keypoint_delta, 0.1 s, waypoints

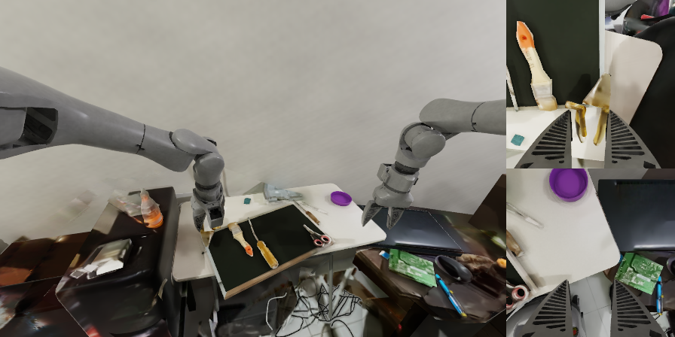R 440 524 532, 2 99 10, 99 0 -14, 76. L -155 541 540, -13 95 28, -91 -1 -41, 62. Base. Camera 616, 0 49 87, 100 -1 0

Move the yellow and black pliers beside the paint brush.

R501500499494500502503501501 L519500478534500514459499484 B500500500
